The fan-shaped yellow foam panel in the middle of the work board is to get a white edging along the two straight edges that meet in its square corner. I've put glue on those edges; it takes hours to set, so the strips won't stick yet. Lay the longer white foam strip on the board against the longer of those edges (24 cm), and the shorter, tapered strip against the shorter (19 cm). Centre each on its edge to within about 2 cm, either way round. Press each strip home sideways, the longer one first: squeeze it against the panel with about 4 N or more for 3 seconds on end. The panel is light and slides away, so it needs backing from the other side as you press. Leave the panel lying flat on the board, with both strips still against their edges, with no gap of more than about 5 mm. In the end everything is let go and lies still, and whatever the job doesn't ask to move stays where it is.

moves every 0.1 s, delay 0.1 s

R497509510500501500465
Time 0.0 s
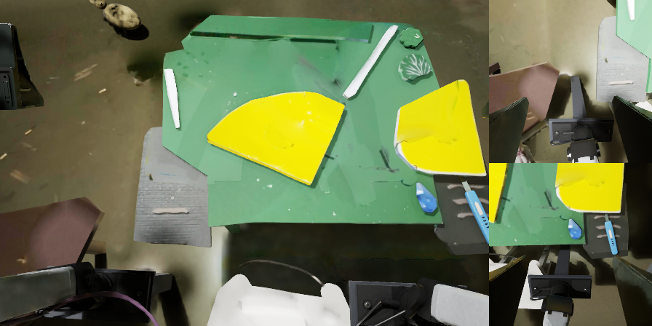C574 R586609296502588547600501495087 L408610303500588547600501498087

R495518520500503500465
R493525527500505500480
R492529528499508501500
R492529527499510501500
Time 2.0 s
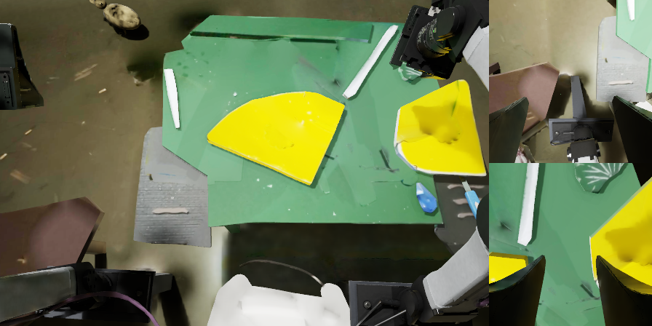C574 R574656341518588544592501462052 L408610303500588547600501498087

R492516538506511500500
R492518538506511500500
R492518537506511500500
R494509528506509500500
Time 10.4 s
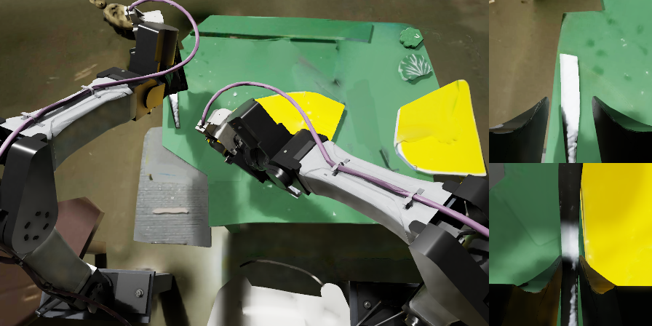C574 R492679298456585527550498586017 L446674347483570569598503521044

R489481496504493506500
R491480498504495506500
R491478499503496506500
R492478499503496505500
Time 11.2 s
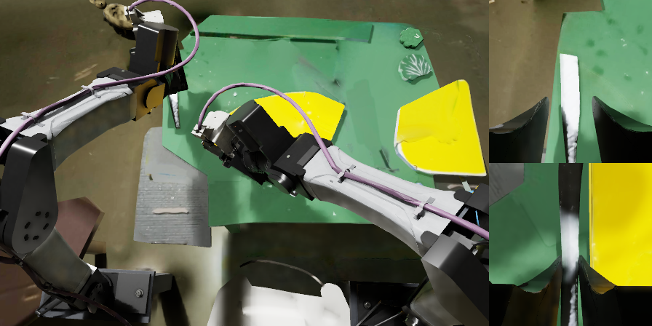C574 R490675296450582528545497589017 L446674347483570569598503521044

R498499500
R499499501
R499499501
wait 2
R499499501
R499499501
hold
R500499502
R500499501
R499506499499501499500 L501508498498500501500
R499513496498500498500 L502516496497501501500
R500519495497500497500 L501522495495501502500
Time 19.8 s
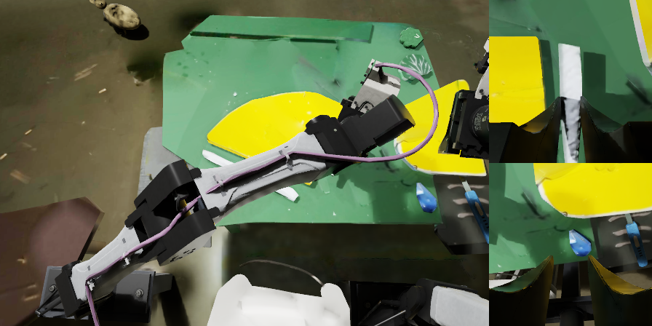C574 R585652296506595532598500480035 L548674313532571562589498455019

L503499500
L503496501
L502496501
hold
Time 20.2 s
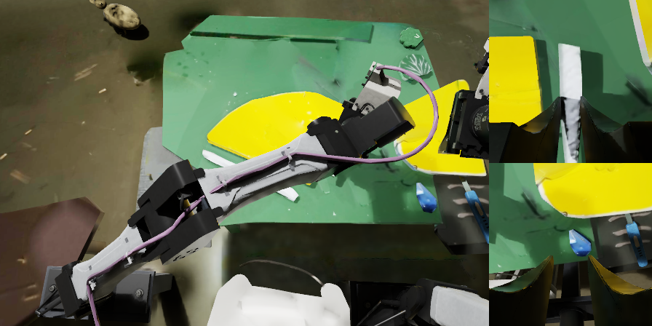C574 R585652296506595532598500480035 L549675313533571562589498455019

hold
L498502499
L498502499
L498502499
L499502499
L499502499
L499502499
L499502500
L498502500
L498506499499500502490
L497511499499500503490
L497516498498500504490
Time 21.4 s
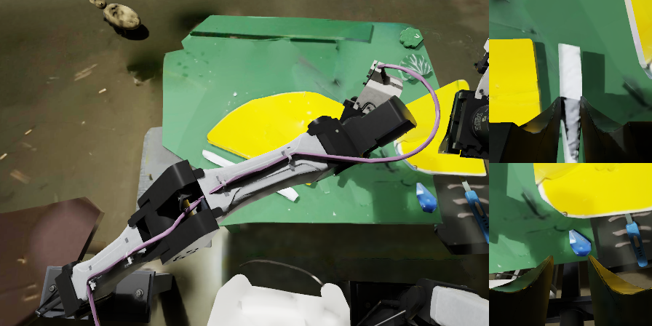C574 R585652296506595532598500480035 L549674313533571562589498455019

L497520498498500504490
L498518499498500504490
L499514499
L500509500
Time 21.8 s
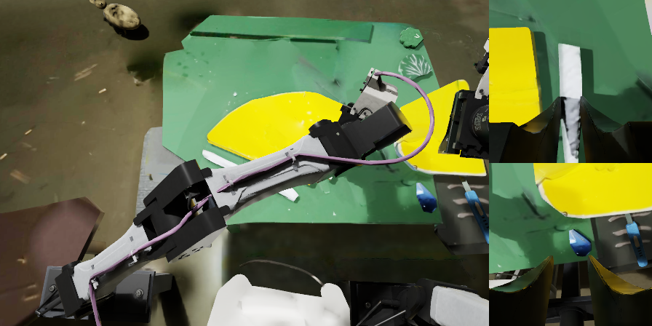C574 R585652296506595532598500480035 L547681312530574560589501455019

L500505500500500501490
L500505500
L500505500
L500503500500500501518
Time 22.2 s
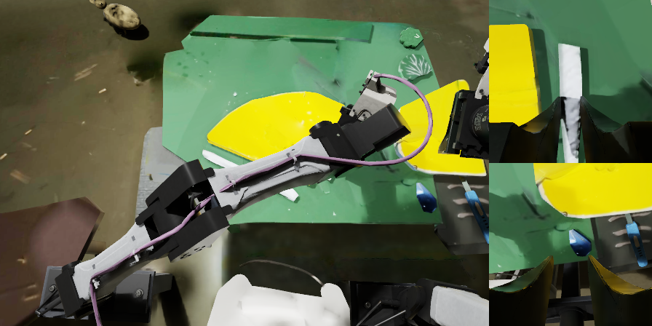C574 R585652296506595532598500480035 L547682312530574560589501455019

L500502500500500500518
L500502501500500500513
hold
hold
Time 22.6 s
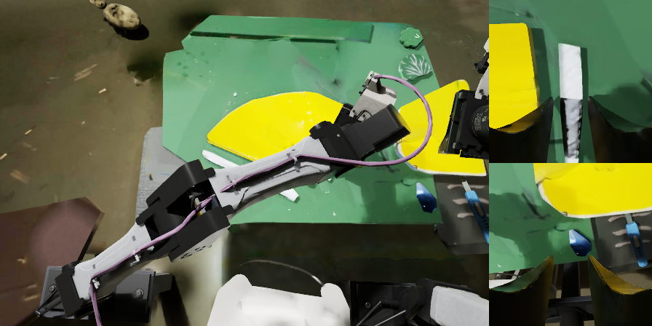C574 R585652296506595532598500480035 L547683312529575560589502454035

hold
L501494501
L502487501501500498500
L504475502502500496500
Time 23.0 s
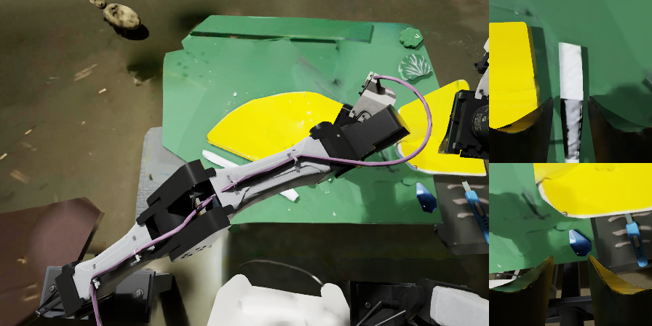C574 R585652296506595532598500480035 L547683312529575560589502454035

L506465503503500494500
L506460503503500493500
L506456504504500492500
L497455498504503496500
L488454492503506499500
L481457487503512505472
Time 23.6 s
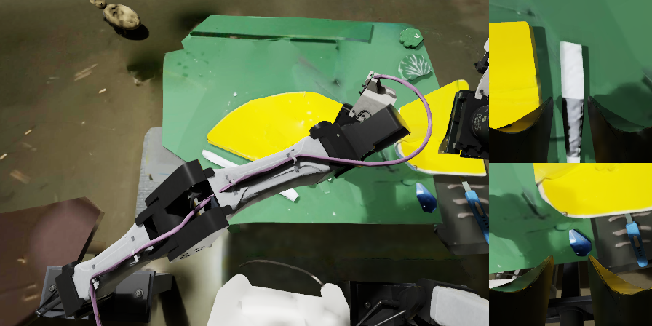C574 R585652296506595532598500480035 L546681311529575559588503453035

L479463485503516509472
L477472484502519513486
L476478483501520514500
L476479483501521514500
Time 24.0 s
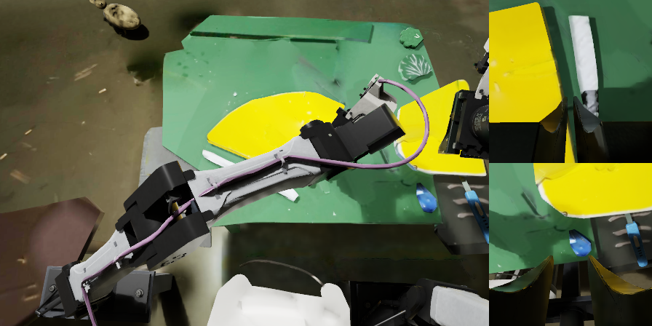C574 R585652296506595532598500480035 L539677307528579555580514441006

L476478483501522513500
L477476483501522512500
L477476483500523511500
R491505509499499501464 L477478483500523511500
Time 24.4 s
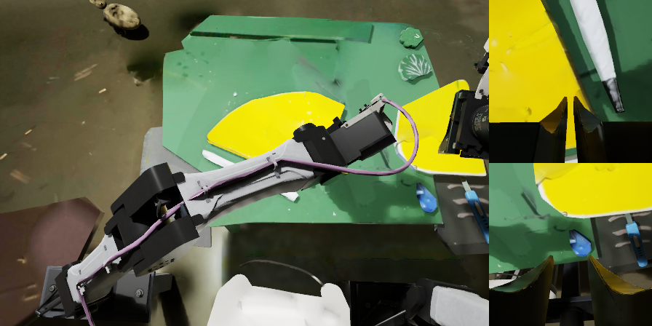C574 R585652296506595532598500480035 L530677302524585548562525425006

R482509519499498502464 L476479483499524511500
R474514527498498503484 L476481482499524510500
R470519532497497503500 L477481482499525510500
R469519532497498504500 L476481482499525509500
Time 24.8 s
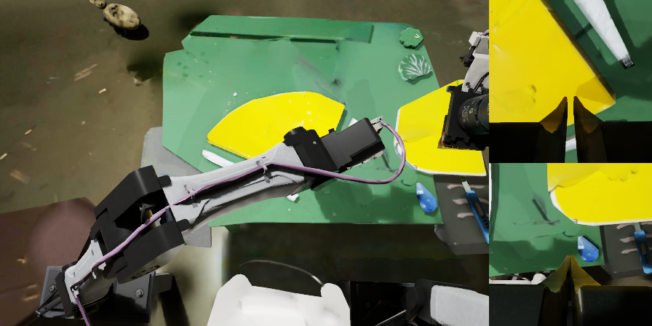C574 R581654301504595531599501484000 L521677297520589540539530413006

R470518533497498504500 L477481482498525509500
R469518532497498504500 L476482482497525508500
R468519533497498505500 L477483483497526507500
R468520532497498505500 L477485482497526507500
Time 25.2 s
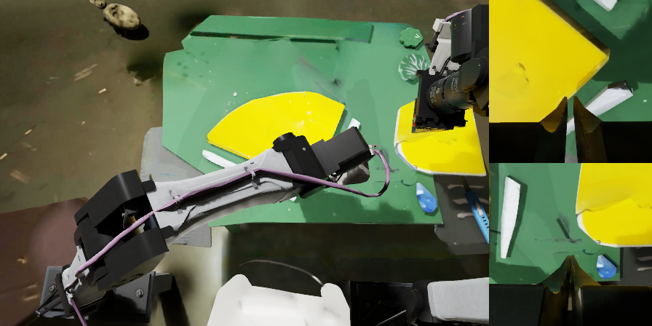C574 R572658311500596527599503488000 L513677292516593532513530405006

R467520532498497505500 L477486482497526507500
R466520532498497505500 L477488482496526506500
R465520531497497506500 L477489482495526505500
R465521531497497506500 L478489483495527505500
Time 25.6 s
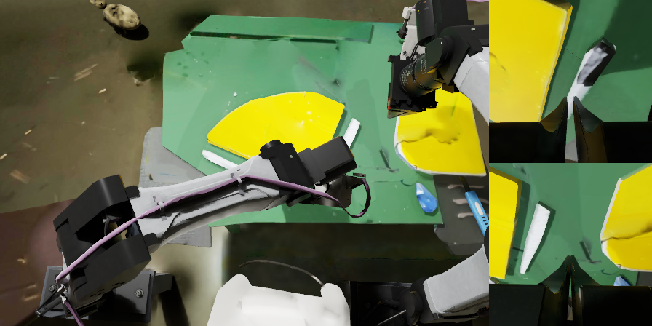C574 R563663321496597526600506493000 L505678288513596523485525404006

R464522530496496506500 L480489484495527504500
R464522528496496506500 L488488488496519501500
R464523526496496506500 L494487493498512499500
R474519516496498504500 L498487496499506497500
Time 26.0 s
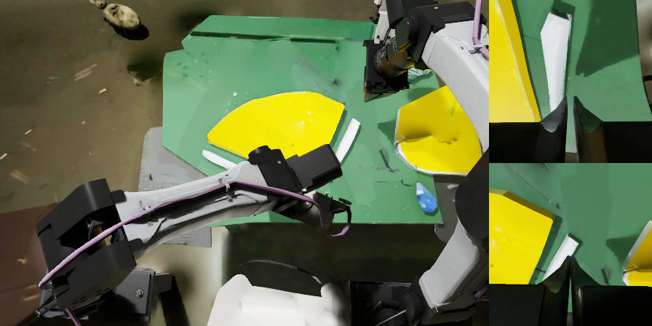C574 R554667332491597524599510497000 L500678284510598515462518409006

R476518513496498504500 L497487496499503497500
R477517513496498504500 L498486496499501497500
R476518515496498504500 L498486496499500497500
R479518508495498503500 L499488498500500497500
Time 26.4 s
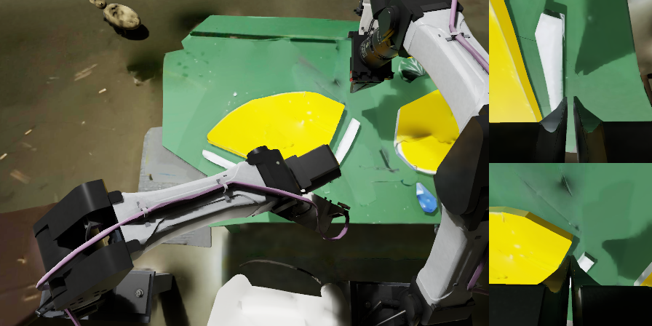C574 R548670338487596523599513500000 L499677284511598514459518410006

R481518506496498503500 L499493498
R483516506496498503500 L498499499
R484515506496499503500 L498501499
R485516504496499503500
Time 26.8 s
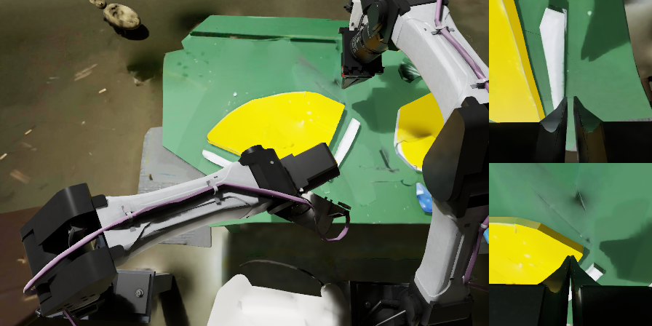C574 R544671341485596522599515502000 L499675283514598514459519411006

R485517503496499502500
R485516503496499502500
R485517503496498502500
R487516501496499502500
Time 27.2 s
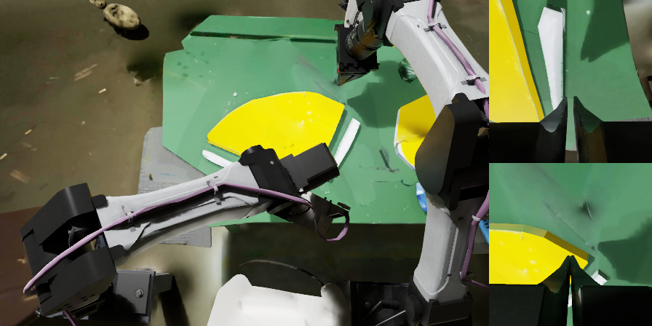C574 R542672343484596521599516503000 L499675283513598514459518411006

R489515499496499502500
R490514498496499502500
R491514497497499501500
R491514497497499501500
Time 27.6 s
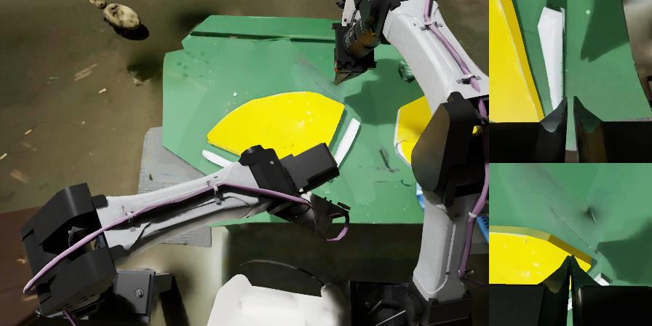C574 R541672344483596521599517503000 L499675283513598514459518411006

R492515497496499501500
R493514497497500501500
R496509499
R498502500
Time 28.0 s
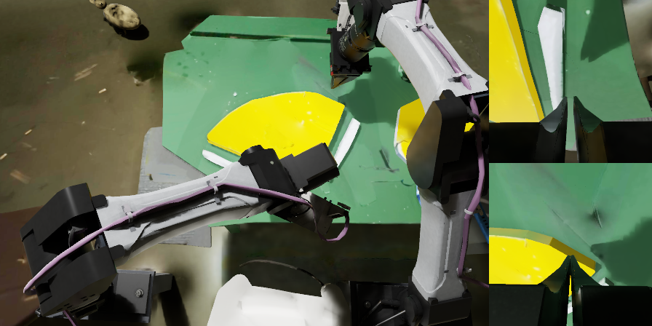C574 R540676343482597518598517504000 L499675283513598514459518411006

hold
hold
hold
R500501498
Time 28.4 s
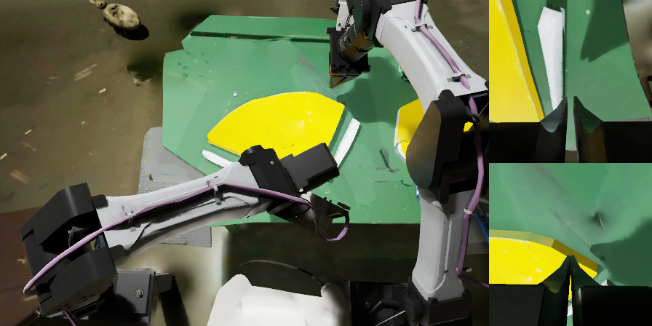C574 R539676344482597519598518503000 L499675283513598514459518411006

R500501498
hold
hold
hold
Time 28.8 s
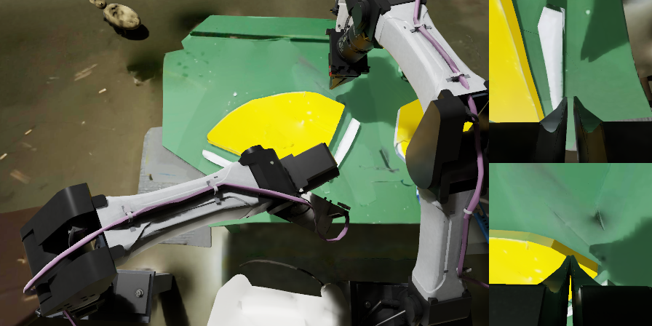C574 R539677343482597518598518503000 L499675283513598514459518410006

hold
R500498500
R501498500
R500503498498500500500 L500508503499500502500
R499508497497499499500 L499515505498500504500
R499514496496499499500 L498520504497500505500
R500520495494499499500 L499525502497501506500
R501523494494500499500 L499523502497501506500
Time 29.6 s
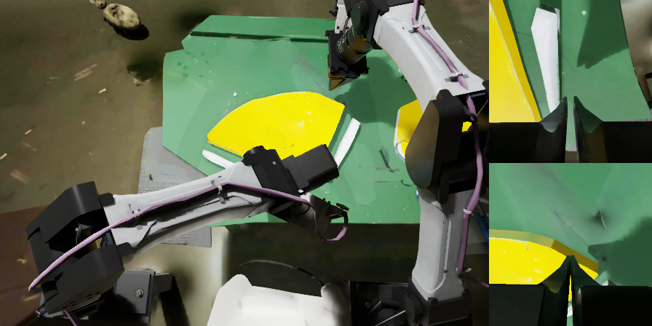C574 R539678343482597517598518503000 L498677283510599513459516410006

R501522494494500499500 L499521502497501505500
R501518495495500499500 L500519502497501505500
R501518495495500499500 L500518503498501504500
R501520495494500499500 L501518503498501504500
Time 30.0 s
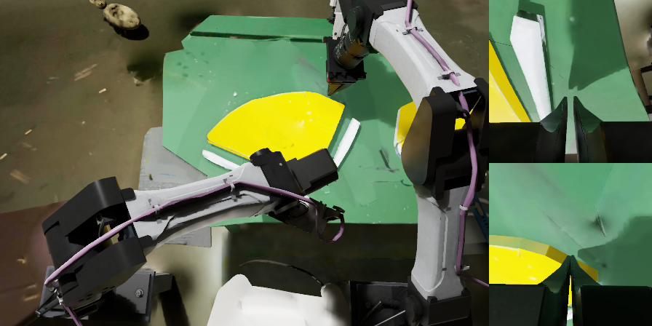C574 R539682342483598513598517503000 L496682282505599510458511410006

R501520495494500499500 L501517503498501503500
R501515496496500499500 L502514504
R501511497497500499500 L504511506499501501507
R501511497497500499500 L505511507499501501507
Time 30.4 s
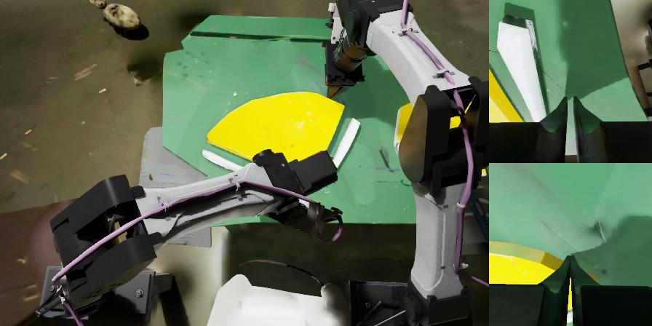C574 R539685341483598511599517502000 L496684281502600509458509410007

R500511496496500499500 L505511509499501501512
R499512496496499499500 L505511509498501502509
R499513495496499499500 L505511510498500502513
R498513495496499500500 L505511510498500501508
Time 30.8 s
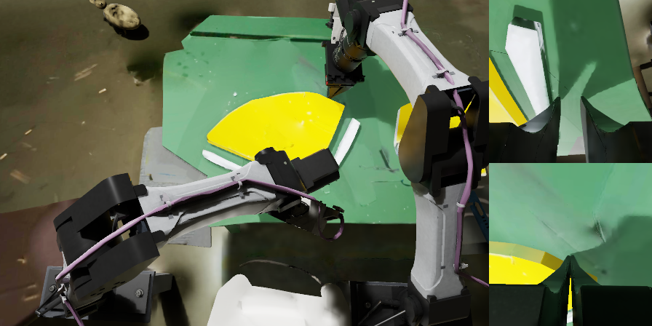C574 R539685341483598511599517502000 L497684283502600510458509410021

R498513494496499500500 L505511510498500501512
R498513494496499500500 L505511509498501501508
R498513494496499500500 L504511508498501501505
R498513494496499500500 L503511506
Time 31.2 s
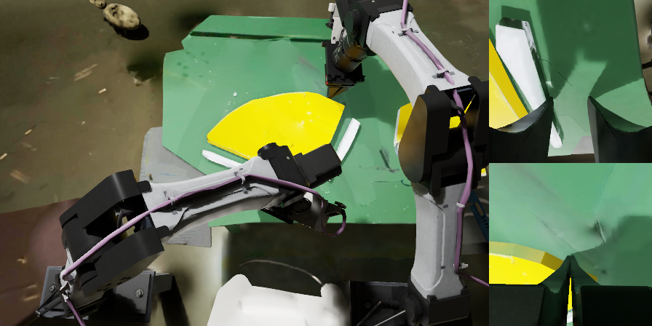C574 R539685341483598511599517502000 L497684284502600510458509410035

R498513494496499500500 L503511506
R498513494496499500500 L503511506
R498512494496499500500 L502511505
R498512495496499500500 L502511505
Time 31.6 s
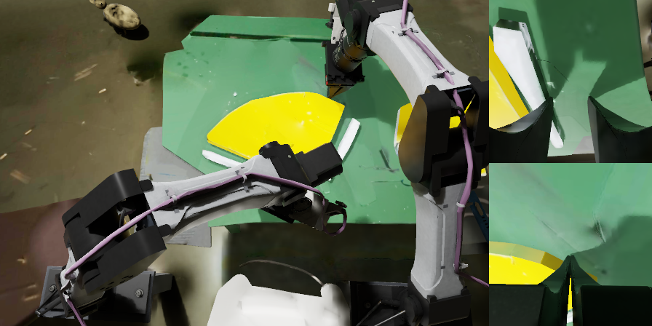C574 R539685341483598511599517502000 L498684285501600509457509410035

R498512495496499500500 L501511503
R498512495496499500500 L500511503
R498512495497499500500 L499511502
R498512495497499500500 L499511501
